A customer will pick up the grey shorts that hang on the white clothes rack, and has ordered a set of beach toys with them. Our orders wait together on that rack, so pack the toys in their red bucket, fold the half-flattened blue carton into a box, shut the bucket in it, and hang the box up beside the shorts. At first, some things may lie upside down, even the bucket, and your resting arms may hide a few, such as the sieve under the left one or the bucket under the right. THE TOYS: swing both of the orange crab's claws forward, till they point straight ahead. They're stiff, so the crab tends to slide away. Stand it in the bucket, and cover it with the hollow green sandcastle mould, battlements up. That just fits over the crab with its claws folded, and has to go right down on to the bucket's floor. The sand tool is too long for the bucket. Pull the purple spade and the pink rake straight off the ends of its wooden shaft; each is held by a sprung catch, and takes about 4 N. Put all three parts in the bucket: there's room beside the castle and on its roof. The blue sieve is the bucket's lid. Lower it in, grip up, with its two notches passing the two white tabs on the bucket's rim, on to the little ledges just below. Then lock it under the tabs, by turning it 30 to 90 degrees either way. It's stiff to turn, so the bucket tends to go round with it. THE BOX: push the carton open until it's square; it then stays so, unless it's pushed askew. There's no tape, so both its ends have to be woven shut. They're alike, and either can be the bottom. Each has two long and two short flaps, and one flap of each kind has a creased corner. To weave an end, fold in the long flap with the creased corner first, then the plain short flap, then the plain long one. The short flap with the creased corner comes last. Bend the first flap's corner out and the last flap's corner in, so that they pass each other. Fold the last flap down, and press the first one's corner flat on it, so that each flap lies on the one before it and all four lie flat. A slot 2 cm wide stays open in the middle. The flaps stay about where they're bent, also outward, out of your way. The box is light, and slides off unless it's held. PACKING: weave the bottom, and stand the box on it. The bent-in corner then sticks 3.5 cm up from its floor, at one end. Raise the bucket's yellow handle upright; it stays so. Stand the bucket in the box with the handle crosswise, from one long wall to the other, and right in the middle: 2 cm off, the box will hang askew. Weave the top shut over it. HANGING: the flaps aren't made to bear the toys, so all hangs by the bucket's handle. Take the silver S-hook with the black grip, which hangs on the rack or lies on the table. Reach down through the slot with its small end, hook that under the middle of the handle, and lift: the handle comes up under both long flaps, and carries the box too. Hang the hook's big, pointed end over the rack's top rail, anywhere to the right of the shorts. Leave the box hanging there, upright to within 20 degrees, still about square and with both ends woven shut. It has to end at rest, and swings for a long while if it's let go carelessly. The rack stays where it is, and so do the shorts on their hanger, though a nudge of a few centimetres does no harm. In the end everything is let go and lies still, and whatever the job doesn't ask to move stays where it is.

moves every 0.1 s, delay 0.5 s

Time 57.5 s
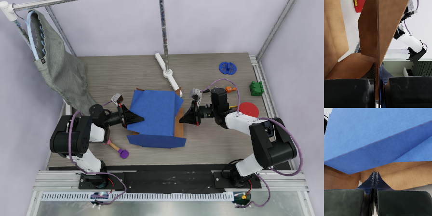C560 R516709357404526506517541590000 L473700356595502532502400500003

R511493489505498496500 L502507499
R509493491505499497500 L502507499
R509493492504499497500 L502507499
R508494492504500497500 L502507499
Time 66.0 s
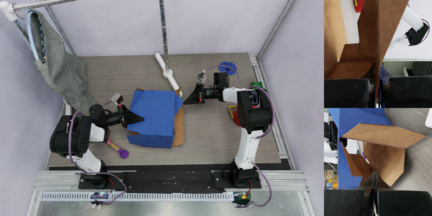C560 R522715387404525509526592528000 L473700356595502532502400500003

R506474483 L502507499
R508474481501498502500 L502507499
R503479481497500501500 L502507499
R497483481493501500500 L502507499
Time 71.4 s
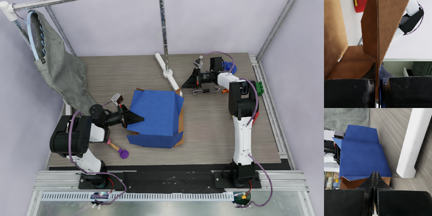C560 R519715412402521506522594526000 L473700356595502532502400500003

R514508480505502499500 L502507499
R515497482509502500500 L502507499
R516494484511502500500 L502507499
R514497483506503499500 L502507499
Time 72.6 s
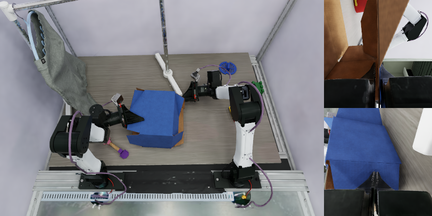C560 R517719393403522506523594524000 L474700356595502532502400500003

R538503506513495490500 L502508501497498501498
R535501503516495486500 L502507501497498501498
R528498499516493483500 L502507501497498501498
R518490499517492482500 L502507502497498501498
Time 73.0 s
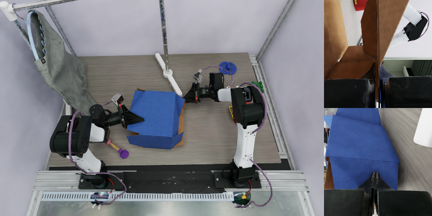C560 R519719391403523507524593528000 L474700356595502531502400500003

R512481501519492482500 L502507501497498501498
R509476501520492482500 L502507501498498501498
R507475502520493482500 L502507501497498501498
R492478506516496485500 L502507501497498501498
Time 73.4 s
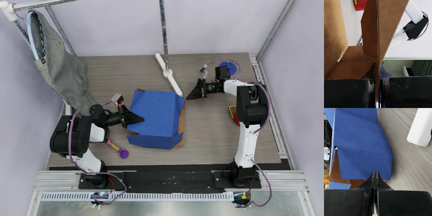C560 R527716394404528506528587541000 L474700356595502531502400500003

R479483509511499488500 L502507501497498501498
R482495505505499492500 L502507502498498501498
R491502504502500496500 L502508501497498501498
R499506500500502497500 L502507501497498501498
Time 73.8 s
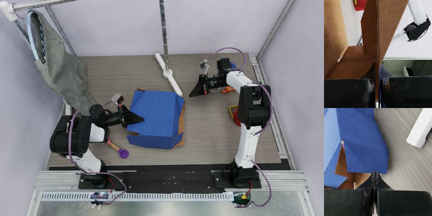C560 R530709395408539506534573559000 L474700356595502531502400500003

R501508496500505496500 L502507501497498501498
R498510490499505496500 L502507501497498501498
R497509486500504496500 L502508501497498501498
R494505487502503497500 L502507501497498501498
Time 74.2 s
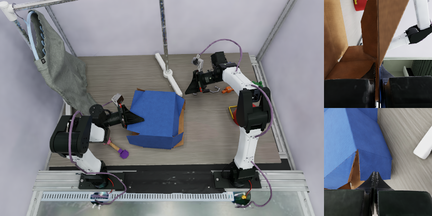C560 R523704394411545504535563569000 L474700356595502531502400500003

R494506486502503497500 L502507501497498501498
R493510489501503497500 L502507501498498501498
R492513492501503497500 L502508501497498501498
R493513498501503497500 L502507502497498501498
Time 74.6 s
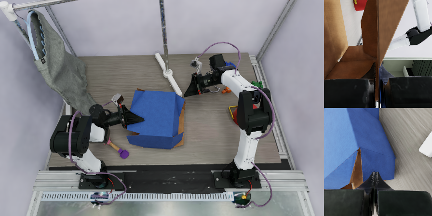C560 R522705391411546505537564567000 L474700356595502531502400500003

R494515502500503497500 L502507501498498501498
R496514506500503497500 L502507501498498501498
R496514507500503497500 L502507501498498501498
R496517506500503496500 L502507501497498501498
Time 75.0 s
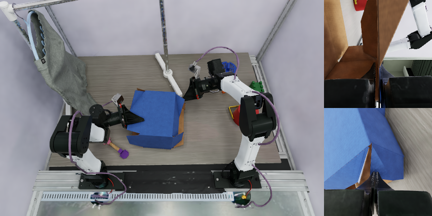C560 R519705385411546506537563568000 L474700356595502531502400500003

R496519506499503496500 L502507502497498501498
R499516505500501497500 L502507501497498501498
R501512504500500498500 L502507501497498501498
R503513504 L502507501497498501498
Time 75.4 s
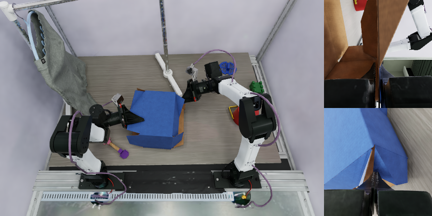C560 R517707384411546506537563568000 L474700356595502531502400500003

R503513504 L502507501498498501498
R503513504 L502507501498498501498
R503513504 L502507501497498501498
R503513504 L502507501497498501498
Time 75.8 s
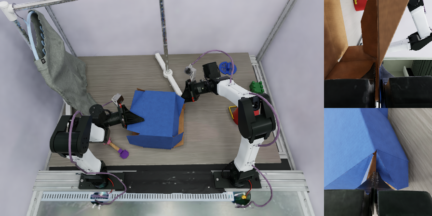C560 R515707384411545506537563569000 L474700356595502531502400500003

R503512504 L502507501497498501498
R502511504 L502507501497498501498
R502508503 L502507501497498501498
R501505503 L502507501497498501498
R502504503 L502507501497498501498
R501504503 L502507501498498501498
R502504503 L502507501498498501498
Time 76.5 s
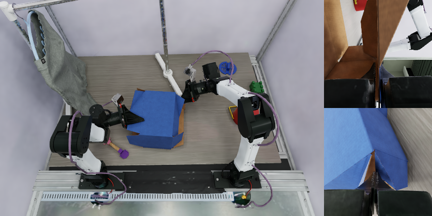C560 R515709384411546506537563569000 L474700356595502531502400500003

R501504503 L502507501497498501498
R502504503 L502507502497498501498
R501504503 L502507501497498501498
R502504503 L502507501497498501498
R501504503 L502507501497498501498
R502504503 L502507501498498501498
R502504503 L502507501497498501498
R502504503 L502507501497498501498
R501504503 L502507501497498501498
R501504503 L502507501498498501498
R501504503 L502507501497498501498
R501504503 L502507501497498501498
R501503503 L502507501497498501498
R501503503 L502507501497498501498
R501502503 L502507501497498501498
R501501503 L502507501497498501498
R517488499502500499500 L502507501497498501498
R534475494503499500500 L502507501498498501498
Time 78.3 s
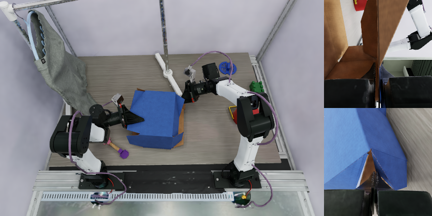C560 R515710384411546505537563568000 L474700356595502531502400500003

R541474484510496502500 L502507501497498501498
R540472475518494506500 L502507501497498501498
R521476460524490508500 L502507501497498501498
R504488448524487509500 L502508501497498501498
R494494457521489508500 L502507501497498501498
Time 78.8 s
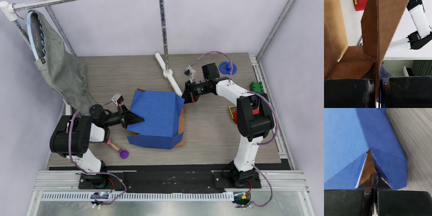C560 R516710383412547505537563568000 L474700356595502531502400500003

R491496462522489509500 L502507501497498501498
R490496463524489509500 L502507501497498501498
R492494467522491508500 L502507501498498501498
R492494465523491509500 L502507501497498501498
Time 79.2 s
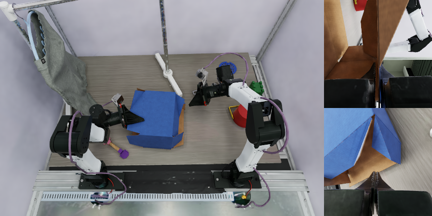C560 R529707377411545509535554577000 L474700356595502531502400500003

R491494465524490509500 L502507501497498501498
R492496468521491508500 L502507501497498501498
R492496465522491508500 L502507501497498501498
R493497465523491508500 L502507501497498501498
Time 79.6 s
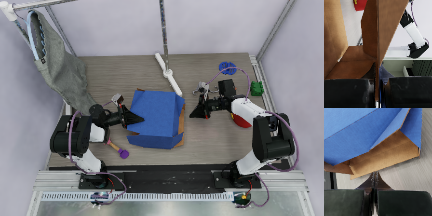C560 R528711363409540508526542587000 L474700356595502531502400500003

R494498467520492508500 L502507501497498501498
R494500465518493507500 L502507501497498501498
R494502466517495506500 L502507501498498501498
R495503470513497505500 L502507501498498501498
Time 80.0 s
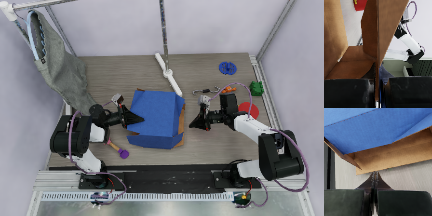C560 R527712352406534509518526595000 L474700356595502531502400500003

R484504477507499504500 L502507501498498501498
R472505487503502503500 L502507501497498501498
R471506492500503501500 L502507501497498501498
R476497509502505502500 L502507501497498501498
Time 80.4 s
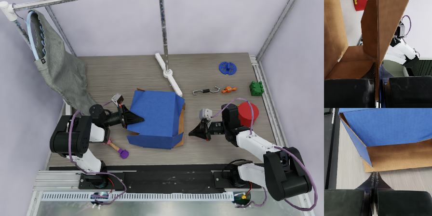C560 R526715341404528508511509599000 L474700356595502531502400500003

R481487529505508504500 L502507501497498501498
R484482536507506505500 L502507501497498501498
R482481536508502505500 L502507501497498501498
R484480534508500505500 L502507501498498501498
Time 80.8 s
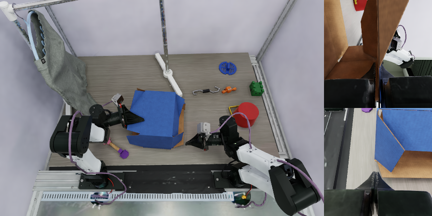C560 R520718330403524503503501600000 L474700356595502531502400500003

R486483531508499505500 L502507502498498501498
R486486525504502504500 L502507501497499501498
R484485525503506503500 L502507501497499501498
R483484522503507503500 L502507501497499501498
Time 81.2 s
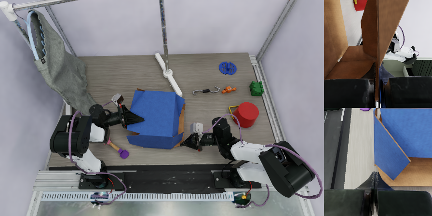C560 R516720333403525504505503600000 L474700356595502531502400500003

R481484521504507503500 L502507501497499501498
R485486515505505503500 L502507501497499501498
R490488511505503502500 L502507501497499501498
R508494506505501502500 L502507501497499501498
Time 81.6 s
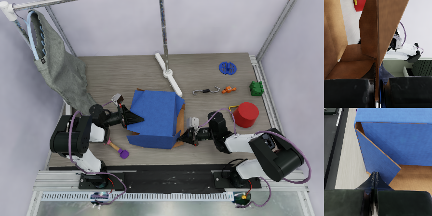C560 R512720338403524502503504600000 L474700356595502531502400500003

R522499502505500502500 L502507501497499501498
R528502499504499502500 L502507501498499501498
R536508497502506501500 L502507501497499501498
R537512495501511501500 L502507501497499501498
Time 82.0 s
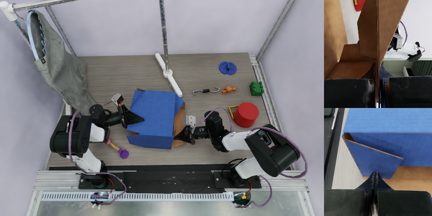C560 R509720340403525504505504600000 L474700356595502531502400500003

R530511496500511501500 L502507501497499501498
R524512509502514502500 L502507501497499501498
R519512523504517503500 L502507501497499501498
R515510523503515502500 L502507501497499501498
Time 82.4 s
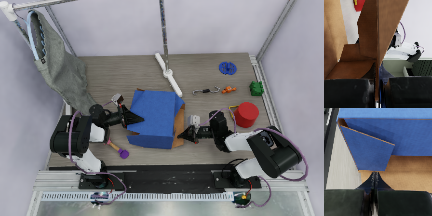C560 R514720342403524508508501600000 L474700356595502531502400500003

R509508533504517503500 L502507501497499501498
R501499544509518504500 L502507501497499501498
R499500544508518504500 L502507501497499501498
R500495548509511503500 L502507501497499501498
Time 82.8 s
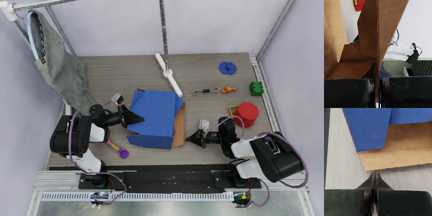C560 R524726341405525518519502598000 L474700356595502531502400500003

R505497551505508499500 L502507501498499501498
R495496545502509500500 L502507501497499501498
R484496533499509501500 L502507501497499501498
R476496514494508501500 L502507501497499501498
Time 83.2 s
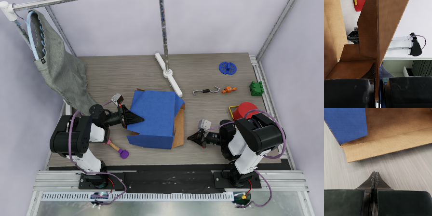C560 R526732346407524529530503595000 L474700356595502531502400500003

R473492507493506500500 L502507501497499501498
R474482511495507501500 L502507501497499501498
R476475513497507501500 L502507501498499501498
R475476513500506502500 L502507501497499501498
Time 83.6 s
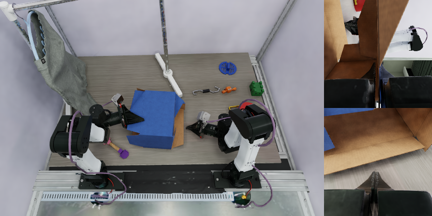C560 R525731360410521537538497593000 L474700356595502531502400500003

R477482513501505503500 L502507501497499501498
R479489511500505502500 L502507501498499501498
R479491511500504502500 L502507501497499501498
R483491508501502502500 L502507501497499501498
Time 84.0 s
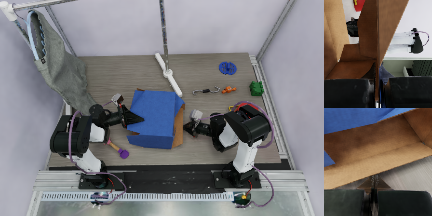C560 R517731360411524538539501592000 L474700356595502531502400500003

R488490505503500502500 L502507501497499501498
R506491502499497503500 L502507501497499501498
R521492499495494503500 L502507501497499501498
R529494496493492503500 L502507501498499501498
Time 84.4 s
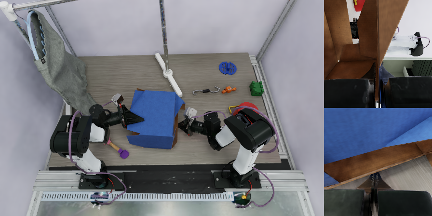C560 R511728361412525539541501591000 L474700356595502531502400500003

R533487505492492504500 L502507501497499501498
R528485508492490504500 L502507501497499501498
R523484511492490504500 L502507501497499501498
R514483511495491504500 L502507501497499501498
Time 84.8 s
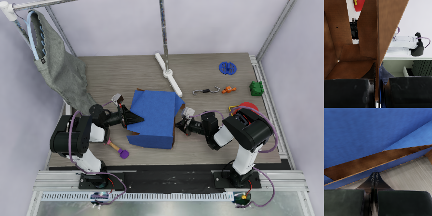C560 R511729361412527539541502591000 L474700356595502531502400500003

R510486508494492503500 L502507501497499501498
R508489505493493503500 L502507501497499501498
R508488509494495502500 L502507501497499501498
R508489510495497502500 L502507501498499501498
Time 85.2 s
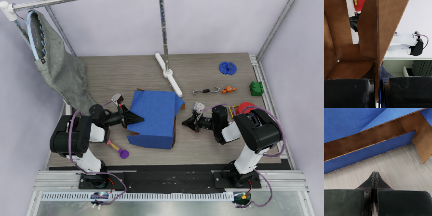C560 R521727365410527535538510592000 L474700356595502531502400500003

R506491507495497502500 L502507501497499501498
R506493506495497502500 L502507501497499501498
R506493506495498502500 L502507501497499501498
R506494507495498502500 L502507501497499501498
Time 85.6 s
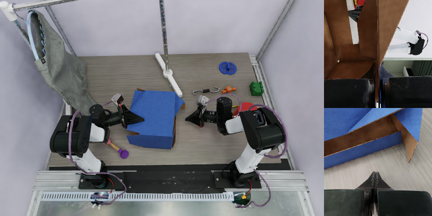C560 R526724370408526528533517593000 L474700356595502531502400500003

R506496506495498502500 L502507501497499501498
R504496504496498501500 L502507501498499501498
R503496503497498501500 L502507501497499501498
R501496501498498501500 L502507501497499501498
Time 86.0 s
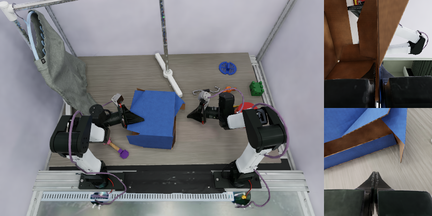C560 R527723372407526526532520593000 L474700356595502531502400500003

R501495501 L502507501497499501498
R501495501 L502507501497499501498
R501495502 L502507501497499501498
R501495502 L502507501498499501498
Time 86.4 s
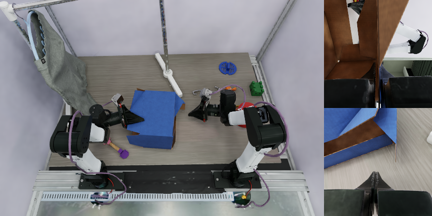C560 R529723374407527525531523592000 L474700356595502531502400500003

R501494503 L502507501498499501498
R501494503 L502507501497499501498
R501494503 L502507501497499501498
R501494503 L502507501497499501498
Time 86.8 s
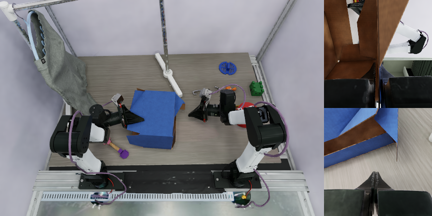C560 R529723373407528524531524592000 L474700356595502531502400500003

R501494503 L502507501498499501498
R501495502 L502507501497499501498
R500497500 L502507501497499501498
L502507501497499501498
L502507501497499501498
R504500511497499502500 L502507501498499501498
R509500522494497503500 L502507501498499501498
